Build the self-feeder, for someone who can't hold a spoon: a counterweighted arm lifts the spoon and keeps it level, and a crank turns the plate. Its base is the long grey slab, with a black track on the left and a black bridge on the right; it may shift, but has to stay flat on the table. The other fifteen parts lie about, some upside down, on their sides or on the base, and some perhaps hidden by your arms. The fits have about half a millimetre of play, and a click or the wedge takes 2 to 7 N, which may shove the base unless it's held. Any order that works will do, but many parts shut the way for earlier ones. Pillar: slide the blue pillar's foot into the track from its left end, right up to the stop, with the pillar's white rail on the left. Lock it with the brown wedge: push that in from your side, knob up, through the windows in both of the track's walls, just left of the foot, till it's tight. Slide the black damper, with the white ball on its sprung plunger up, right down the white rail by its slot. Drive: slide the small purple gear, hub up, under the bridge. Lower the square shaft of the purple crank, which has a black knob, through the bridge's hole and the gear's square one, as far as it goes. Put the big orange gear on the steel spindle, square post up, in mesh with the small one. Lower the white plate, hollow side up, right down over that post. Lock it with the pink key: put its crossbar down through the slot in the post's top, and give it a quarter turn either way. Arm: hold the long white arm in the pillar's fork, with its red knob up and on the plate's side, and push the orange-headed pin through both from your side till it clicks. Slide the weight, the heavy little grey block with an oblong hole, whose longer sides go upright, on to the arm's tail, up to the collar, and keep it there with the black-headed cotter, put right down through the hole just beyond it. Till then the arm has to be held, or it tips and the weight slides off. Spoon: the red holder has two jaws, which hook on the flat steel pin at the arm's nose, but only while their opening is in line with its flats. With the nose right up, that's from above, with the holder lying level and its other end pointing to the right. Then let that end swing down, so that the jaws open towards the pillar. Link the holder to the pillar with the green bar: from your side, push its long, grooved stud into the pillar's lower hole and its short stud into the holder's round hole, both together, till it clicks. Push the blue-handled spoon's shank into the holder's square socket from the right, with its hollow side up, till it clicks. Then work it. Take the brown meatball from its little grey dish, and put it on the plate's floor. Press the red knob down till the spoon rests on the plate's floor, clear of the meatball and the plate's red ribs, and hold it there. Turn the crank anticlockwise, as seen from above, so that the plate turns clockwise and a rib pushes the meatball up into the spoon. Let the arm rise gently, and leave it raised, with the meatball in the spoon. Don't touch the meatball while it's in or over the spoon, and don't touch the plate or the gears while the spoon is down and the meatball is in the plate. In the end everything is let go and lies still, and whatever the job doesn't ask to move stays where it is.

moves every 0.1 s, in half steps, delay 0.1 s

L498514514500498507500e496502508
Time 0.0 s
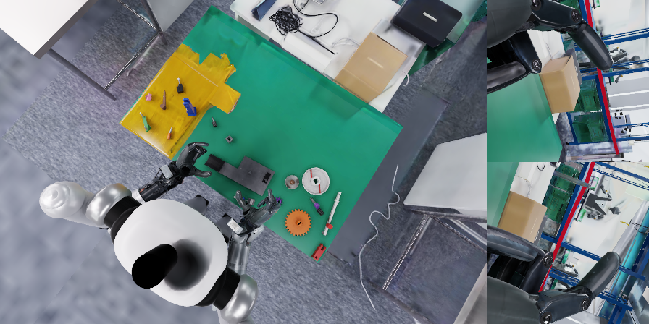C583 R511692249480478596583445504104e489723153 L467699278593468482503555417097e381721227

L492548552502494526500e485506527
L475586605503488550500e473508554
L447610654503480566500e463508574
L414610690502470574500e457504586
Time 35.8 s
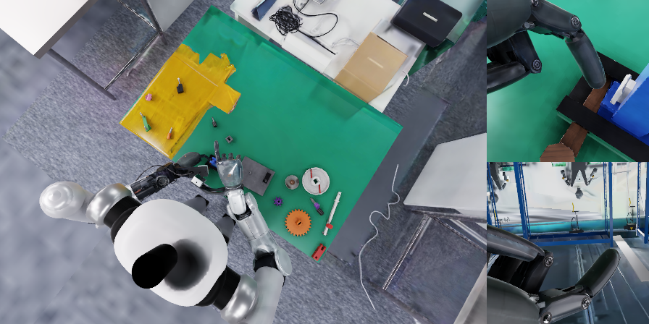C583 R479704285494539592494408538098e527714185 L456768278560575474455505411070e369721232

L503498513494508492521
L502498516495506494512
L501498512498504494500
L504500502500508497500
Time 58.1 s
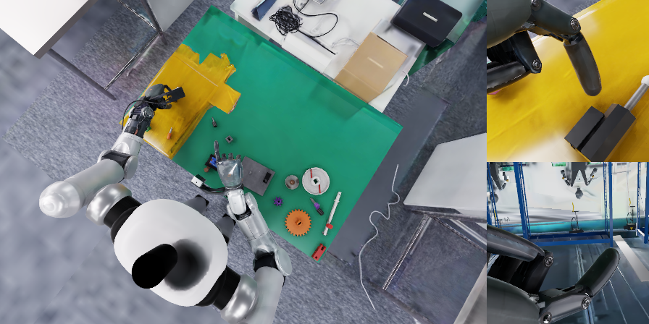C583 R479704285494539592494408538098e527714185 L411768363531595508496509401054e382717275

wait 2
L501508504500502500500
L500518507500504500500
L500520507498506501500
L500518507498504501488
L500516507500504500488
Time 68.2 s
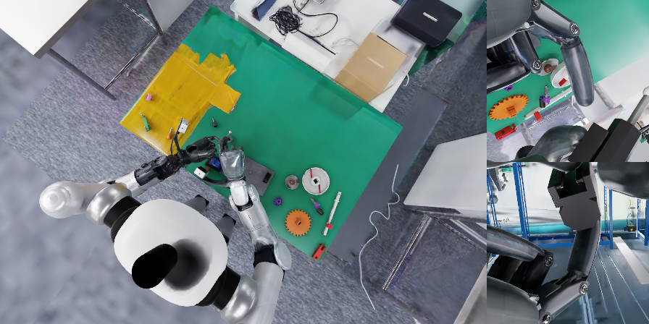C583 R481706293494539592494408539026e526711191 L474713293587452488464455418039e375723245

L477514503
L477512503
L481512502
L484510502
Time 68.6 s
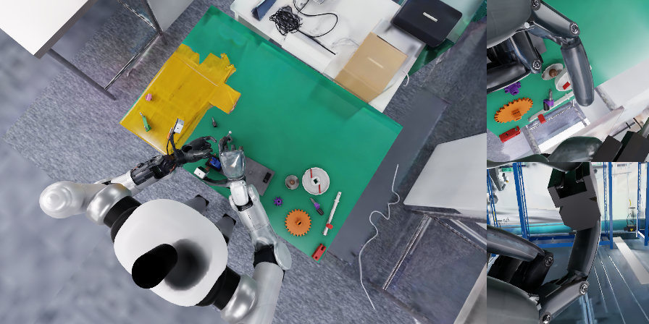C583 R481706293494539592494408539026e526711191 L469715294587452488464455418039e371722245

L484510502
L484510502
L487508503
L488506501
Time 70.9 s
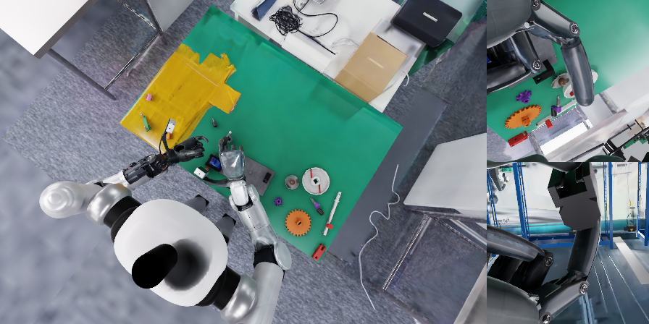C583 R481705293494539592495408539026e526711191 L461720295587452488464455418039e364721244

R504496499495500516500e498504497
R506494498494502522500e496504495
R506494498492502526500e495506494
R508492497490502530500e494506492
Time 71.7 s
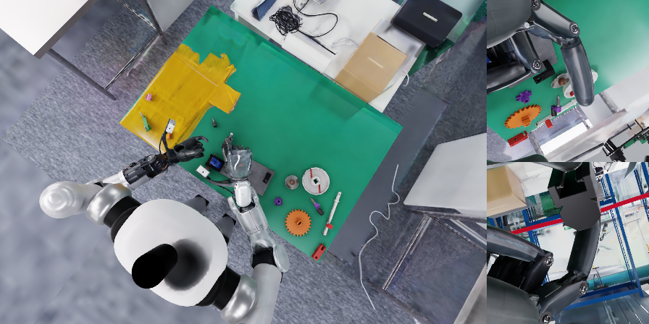C583 R485704292479546587528418550026e525713188 L461720295587452488464455418039e364721244

R512494493487500548500e490510487
R512496493485500549500e492510486
R511496491485500552500e491510485
R511498491483498553500e491510485
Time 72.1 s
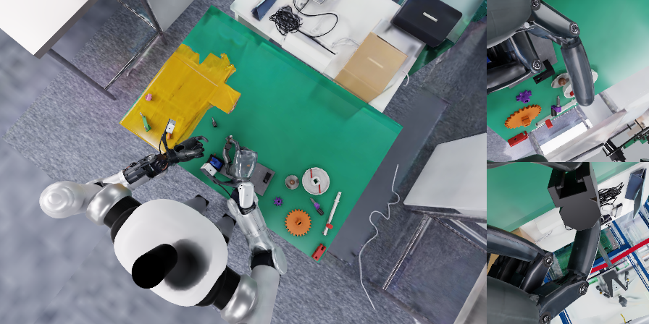C583 R488703291464545582554439558026e523715186 L461720295587452488464455418039e364721244

R510500490484496555500e489510483
R509500488483496556500e489510483
R507500487484496558500e488510481
R506498485484496558500e488510481
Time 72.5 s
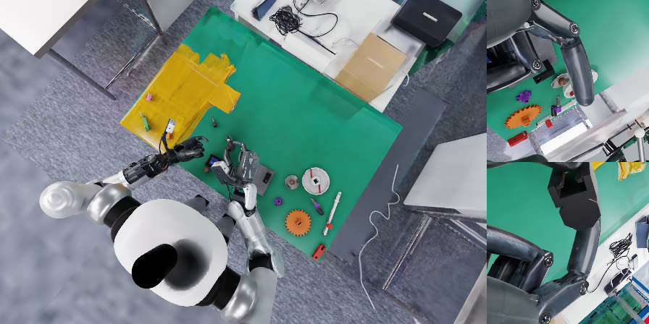C583 R490703289445536575570472565026e521717183 L461720295587452488464455418039e364721244

R503498485484494558500e488510481
R502496483485492559500e488510481
R499496483487492558500e488510481
R499494483487492558500e488510481
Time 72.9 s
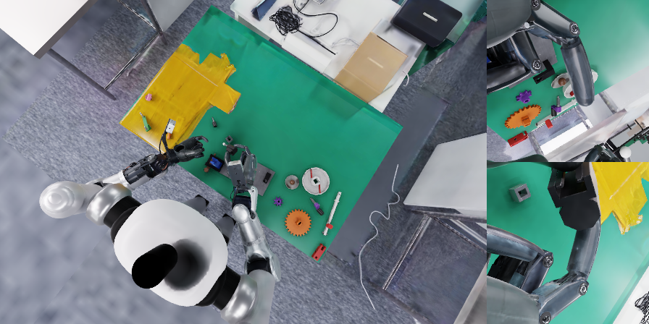C583 R490702286429517569571511570026e519719179 L461720295587452488464455418039e364721244

R498492481487490558500e488508481
R499488478488490557500e488508481
R497486480490490556500e488508481
R497484480491490554500e487508483
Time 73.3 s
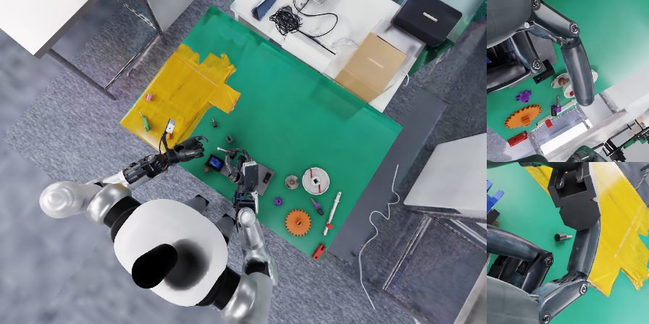C583 R490700282422492562553544572026e517720176 L461720295587452488464455418039e364721244

R499482478492488552500e487508483
R499480478493488550500e488506481
R499478478495488549500e489506483
R499478478495488546500e489506483
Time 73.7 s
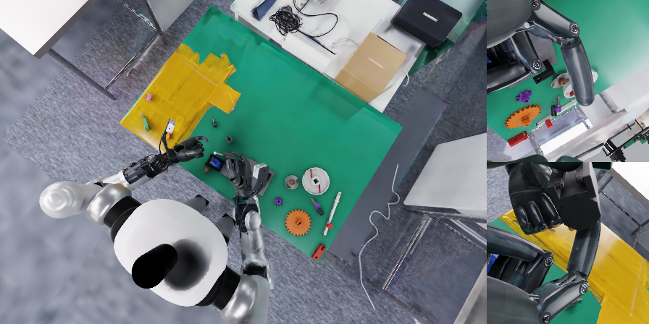C583 R489696278425466557526564573026e514721172 L461720295587452488464455418039e364721244

R501476479496488544500e489504483
R501476479498488540500e491504485
R501476479499490538500e491504485
R503478480500490536500e490504487
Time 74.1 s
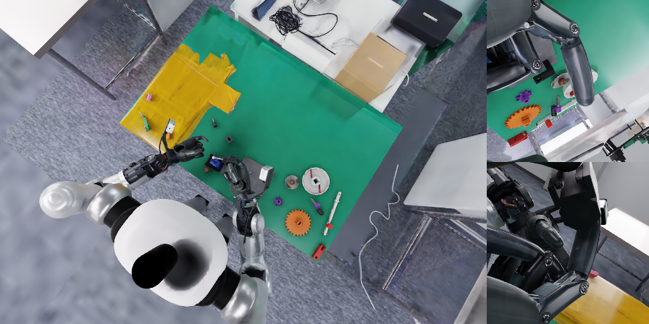C583 R489692274434446551499569572026e513722170 L461720295587452488464455418039e364721244

R504480482499492531500e491504489
R503482485501492527500e493502490
R505484486500492523500e494502492
R506486488500494520500e494502492
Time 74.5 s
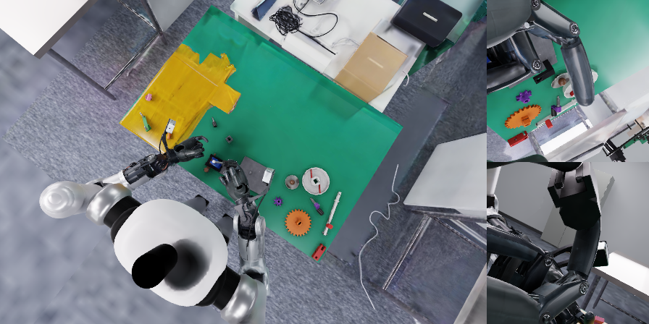C583 R490688271444433548480567571026e511723167 L461720295587452488464455418039e364721244

R503488490501496517500e495502494
R502492493500496513500e496502495
R501492494500498507500e498500497
R500496497e499500498
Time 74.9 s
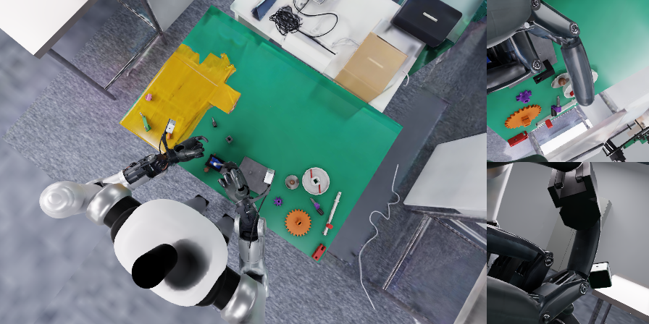C583 R490686269449427546471565570026e511723166 L461720295587452488464455418039e364721244

hold
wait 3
L503496498504500499500e503500500
L512482496514500499500e508502504
L525464491530500497500e519504511
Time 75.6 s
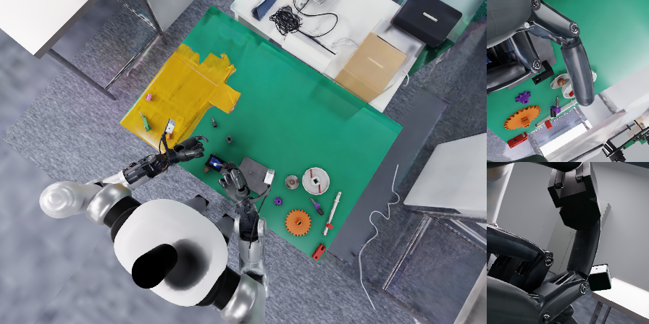C583 R491685269450427546470564570026e511723166 L461719295587452487464457417039e364721245

L536442485545500496500e526506518
L542430476555502493500e531506521
L544420469563502490500e537506525
L544418459566502487500e539506525
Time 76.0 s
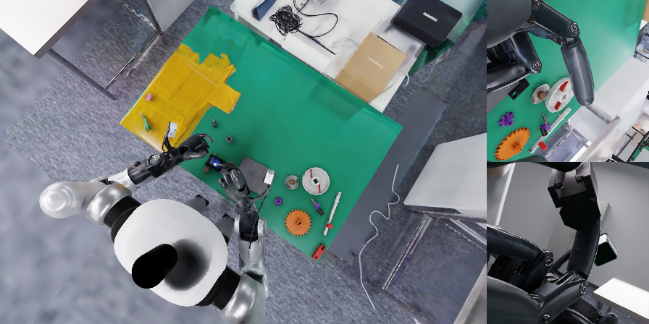C583 R491685269450427546470564570026e511723166 L468708291586457471463489408039e369722248

L542418450567502486500e539504525
L537426446565504486500e538502526
L531436446557504486500e534500524
L525448451549504488500e529500521
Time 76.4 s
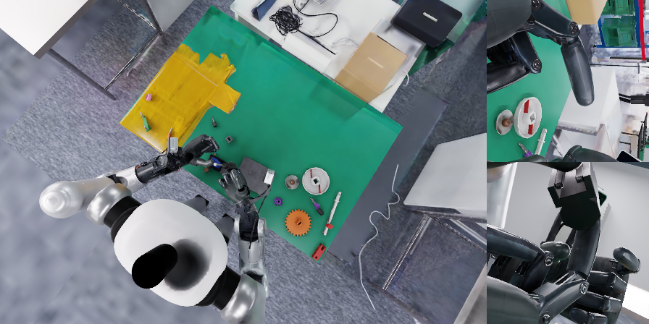C583 R491685269450427546470564570026e511723166 L476693281581469451463535414039e376723253

L518460461538504491500e525500516
L510476477524502495500e516500511
L505490491509500495500e506500505
L503496498
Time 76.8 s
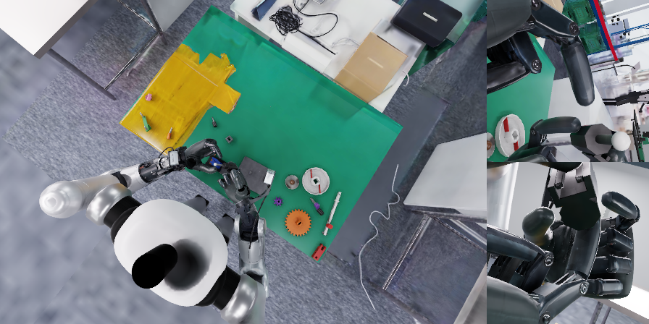C583 R491685269450427546470564570026e511723166 L478686274579476444464556426039e380723255

hold
hold
hold
L506496498
L511496494
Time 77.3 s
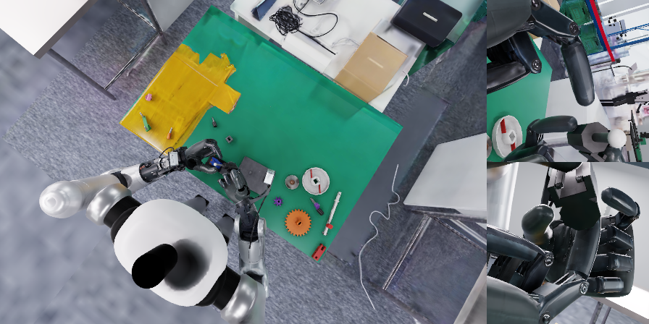C583 R491685269450427546470564570026e511723166 L479686274579476443464557426039e381723256

L512494493
L508496497
L508496497
L508496497
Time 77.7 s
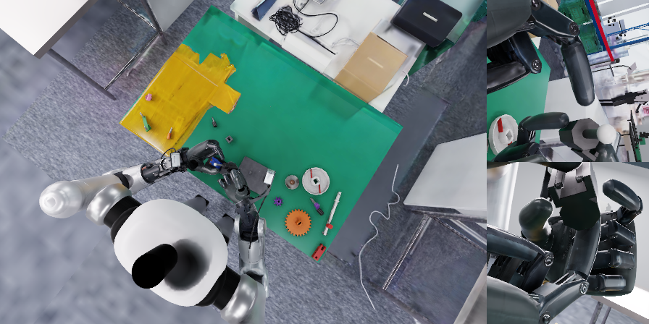C583 R491685269450427546470564570026e511723166 L481685273579476443464557426039e382723255

L509496495
L510496497
L509498498
L508498497500500503490
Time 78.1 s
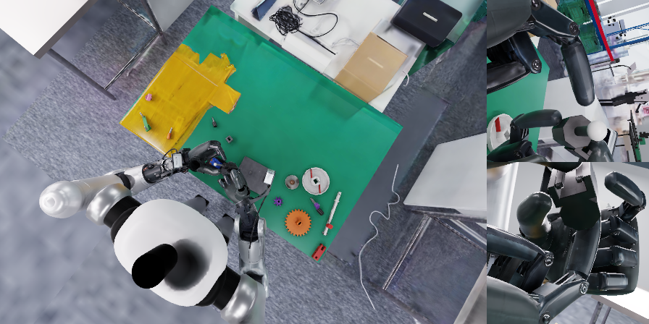C583 R491685269450427546470564570026e511723166 L482684272579476443464557426039e384723255

L508496497500498503490
L508494497
L508494497
L509496495
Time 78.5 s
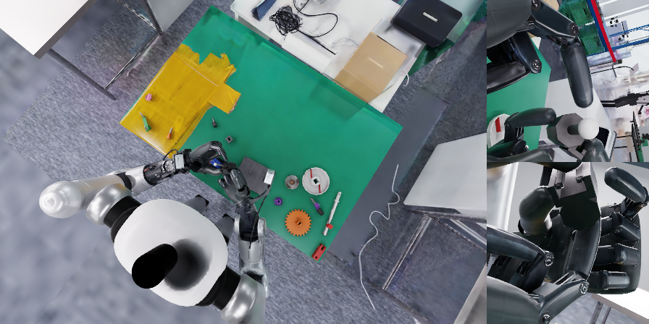C583 R491685269450427546470564570026e511723166 L484684272580477444464556425033e385723255

L509498495500500500489
L508500497500500500489
L504500499500500500485
L502500499500500500490
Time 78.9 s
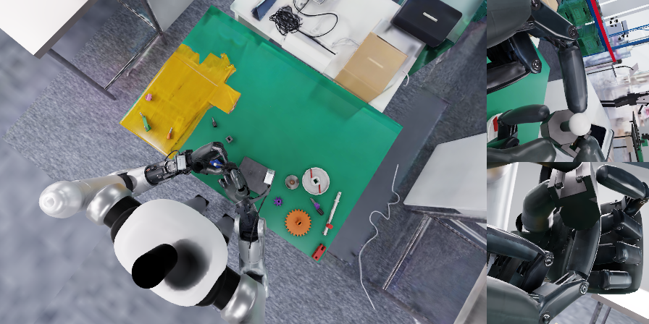C583 R490685269450427546470564570026e511723166 L485683271580476444464556425020e386723255

L502500499500500500494
L502500499500500500494
L502500499500500500494
L500500500500500500504
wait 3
R500500500500500500521
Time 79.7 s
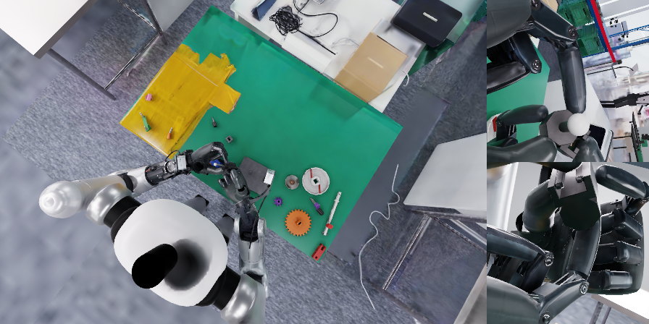C583 R490685269450427546470564570026e511723166 L485683271580476444464556425019e386723255

R500500500500500500521
R500500500500500500512
hold
hold
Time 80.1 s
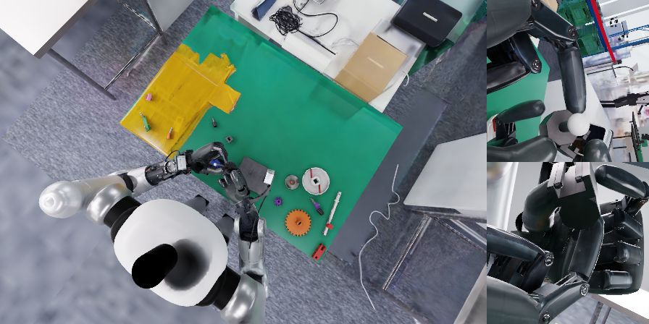C583 R490685269450427546470564570038e511723166 L485683271580476444464556425019e386723255

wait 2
R500504497
R501508492
R503510490
R503510490
R502508493
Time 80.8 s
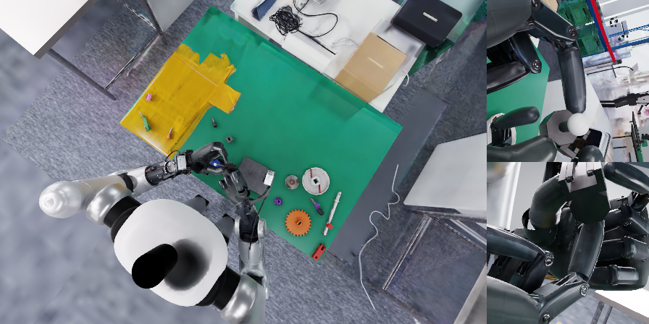C583 R491687268450427546470565570038e511723165 L485683271580476444464556425019e386723255

R502508493
R501506494
R501506494500500500505
R501506494500500500505
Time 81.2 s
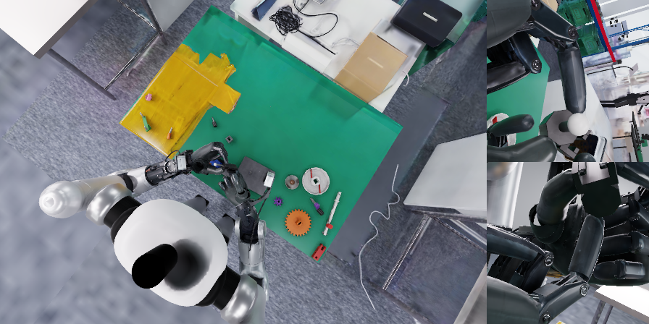C583 R491688267450427546470565570038e511724163 L485683271580476444464556425019e386723255

R502506493
R502506493
R502506493e491502492
R502506493
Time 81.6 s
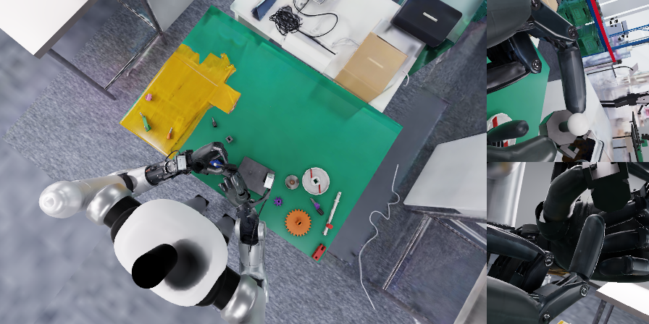C583 R491689265450427546470565570040e511724161 L485683271580476444464556425019e386723255

R501506494
R501506494
R501508494
R500506497
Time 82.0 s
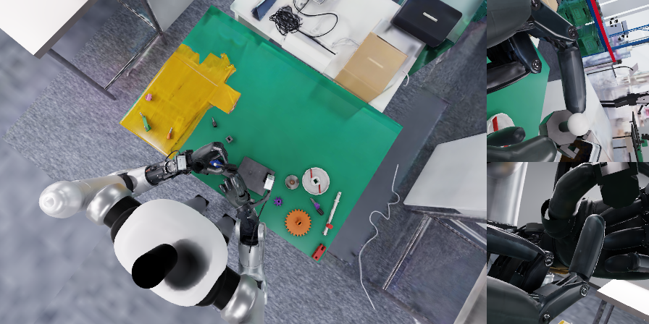C583 R491690264450426546469564570040e510724160 L485683271580476444464556425019e386723255

hold
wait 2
Re502500499
R502504499501502494500e502500499
R500506500501502489500e503500498
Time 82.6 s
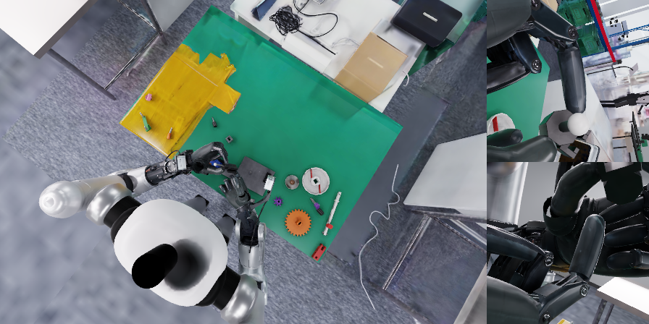C583 R491691264449427546470565570040e510724160 L485683271580476444464556425019e386723255

R499508498503504485500e504500499
R497510500505504481500e506500498
R497512500505504476500e509500498
R497514500505504471500e509498498
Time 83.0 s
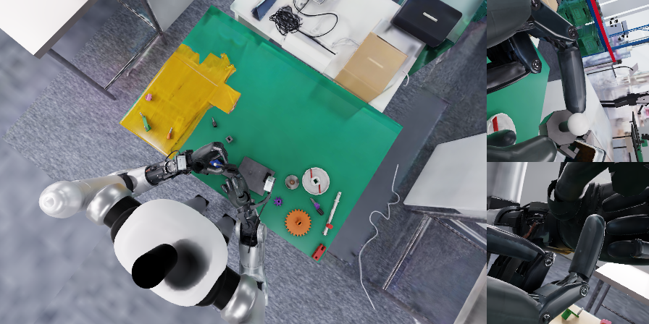C583 R491693264442432546481566573040e511724159 L485683271580476444464556425019e386723255

R496516498507504467500e510498497
R494522499508504464500e512498499
R493524498507504460500e513498497
R492528499507502457500e513498497
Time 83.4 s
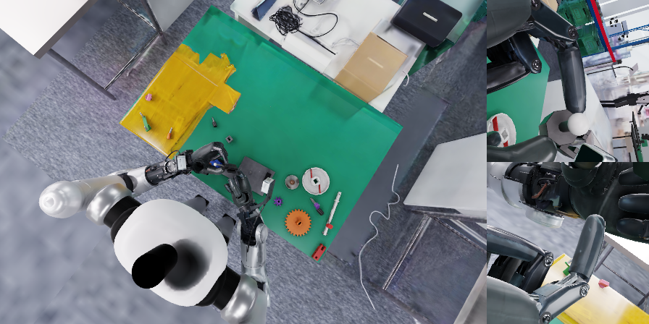C583 R490697264428447545500564577040e512723158 L485683271580476444464556425019e386723255

R490532497507500454500e515498496
R491538495507500450500e515498496
R491542495507498447500e516498495
R491548495507496447500e518496497
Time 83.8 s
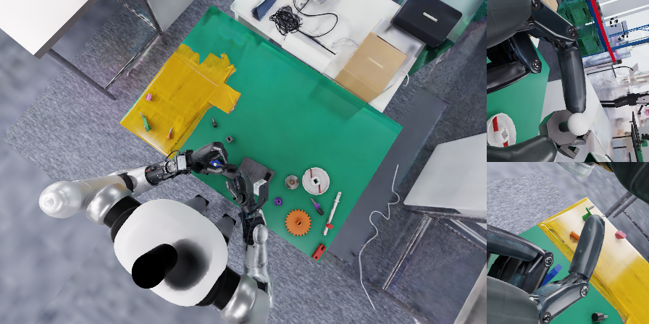C583 R488704263414473543523556580040e515723157 L485683271580476444464556425019e386723255

R492554493505494444500e518496497
R495560491503494442500e516496495
R500564490502492440500e516496495
R503570488499490440500e518496494
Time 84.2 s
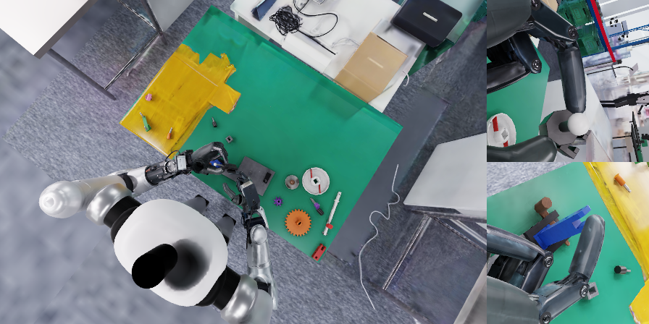C583 R487716261409510539540539583040e518722157 L485683271580476444464556425019e386723255

R509574485499490440500e518496494
R515578483497488440500e518494494
R522578483494488439500e519494495
R529578482494488439500e518494497
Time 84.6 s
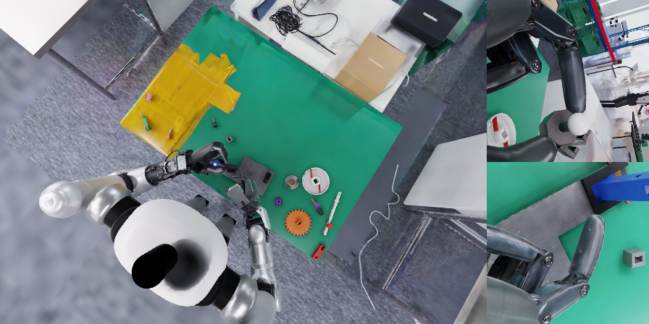C583 R489732258419550532547521586040e522721155 L485683271580476444464556425019e386723255

R537580479492488440500e516494495
R543578477491488442500e516494495
R549572475489488443500e516494495
R556568475489488446500e516494495
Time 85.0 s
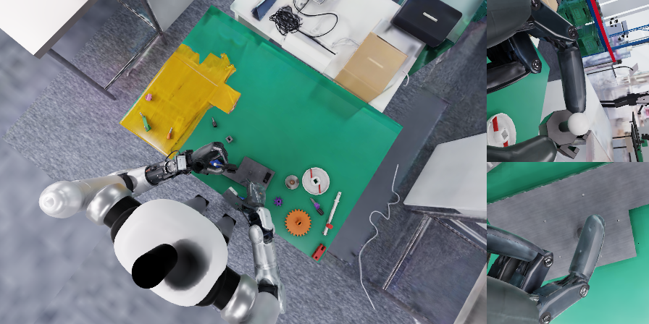C583 R497748254447582522545505589040e525720154 L485683271580476444464556425018e386723255

R561562474487490447500e515494496
R563556474485492448500e515494496
R566548474487492450500e513494497
R567542476487494454500e512494496
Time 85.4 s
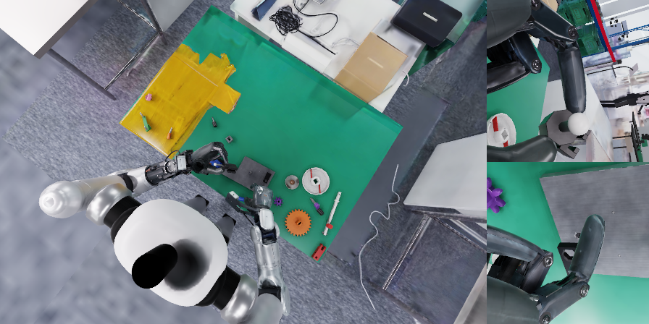C583 R510761248481598511539497592040e528719153 L485683271580476444464556425018e386723255

R565536476487494460500e512494496
R563528477488494461500e512494496
R560522479489496463500e510496497
R553518480488496469500e509496498
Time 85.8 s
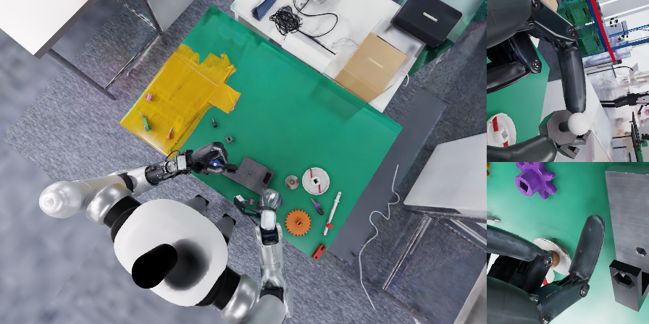C583 R524768243511599502534495594040e530718152 L485683271580476444464556425018e386723255

R545512483489498473500e509496498
R540508487493498478500e506496498
R533504490495498481500e506498498
R524504492496498488500e504498499
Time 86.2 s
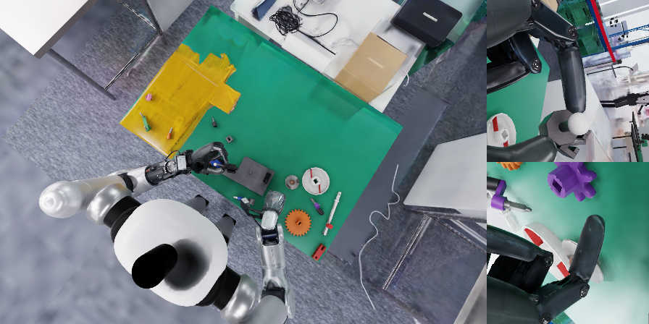C583 R533771240530595496531495595040e531718152 L485683271580476444464556425018e386723255

R512502496498500494500e503498500
R504500499e501500502
hold
hold
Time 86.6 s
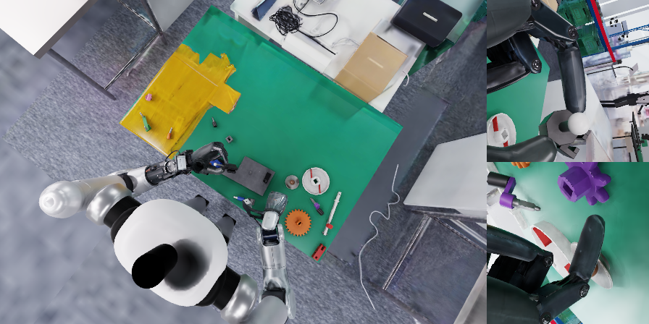C583 R535771239534594494531495595040e532717152 L485683271580476444464556425018e386723254

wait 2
L500514507499498506500e498500497
L499550531501492522500e487502487
L491602560501482544500e475504474
L472648585497474562500e466504463
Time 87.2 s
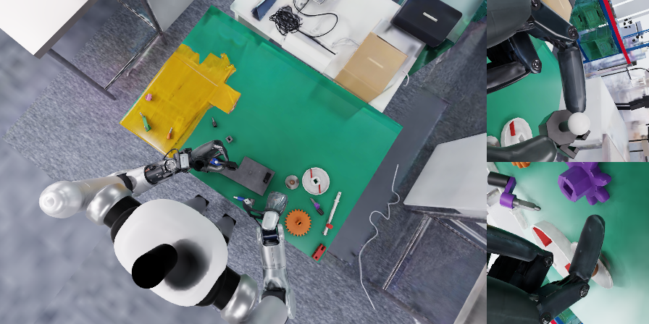C583 R535771239534594494531495595040e532717152 L485690275584486447461553425018e385723253

L443682594493470576500e459502456
L414698591489468581500e457500454
L394688576486470577500e462498456
L395654553486476564500e468496464
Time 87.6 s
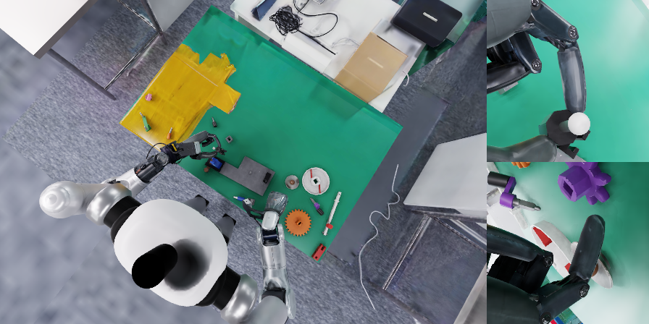C583 R535771239534594494531495595040e532717152 L472727293588532465456526414018e378723245

L424594528490484540500e480496477
L467538510497494515500e491498489
L493508500
hold
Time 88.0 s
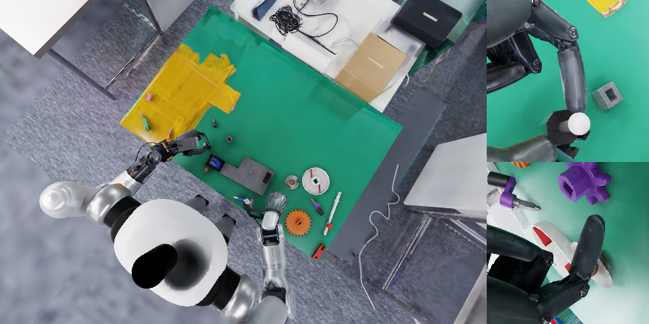C583 R535771239534594494531495595040e532717152 L460743299581551470460511409018e374723241

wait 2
L498520481492500506500e503500488
L494554446477502520500e506498465
L491564436475502524500e505496461
L495534464487500513500e503498478
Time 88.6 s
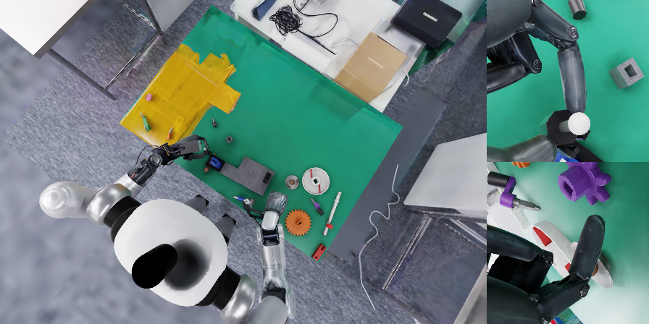C583 R535771239534594494531495595040e532717152 L459750293576555465459500409018e374723238

L499508488
hold
hold
hold
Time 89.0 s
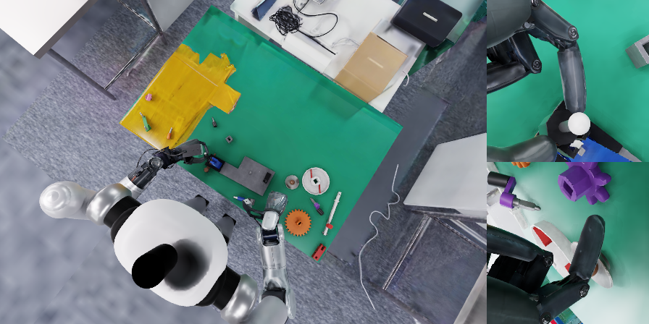C583 R535771239534594494531495595040e532717152 L459752290574556463459495409018e375722235

L503502498
L506504495
L508506497
L506504498
L507502500
